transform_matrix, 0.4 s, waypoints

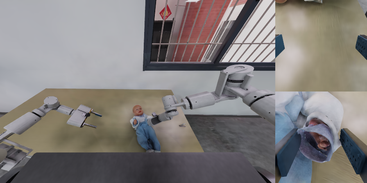R 415 -129 106, 39 17 -91, 42 -91 1, 50. L 401 342 133, -4 -81 -58, -100 4 1, 94. Base. Camera 56 -1 739, 77 1 -64, 0 -100 -1
right matrix: 0.820 0.421 0.388 0.415 0.386 -0.907 0.168 -0.129 0.423 0.012 -0.906 0.106; gripper: 0.050
left matrix: -0.015 -0.999 -0.036 0.401 -0.581 0.037 -0.813 0.342 0.814 0.009 -0.581 0.133; gripper: 0.094
base: 0.000 0.000 0.000

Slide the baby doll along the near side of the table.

right matrix: 0.552 0.789 0.271 0.435 0.722 -0.615 0.319 -0.074 0.418 0.020 -0.908 0.106; gripper: 0.011
left matrix: 0.025 -0.998 -0.064 0.398 -0.415 0.048 -0.909 0.333 0.910 0.050 -0.412 0.105
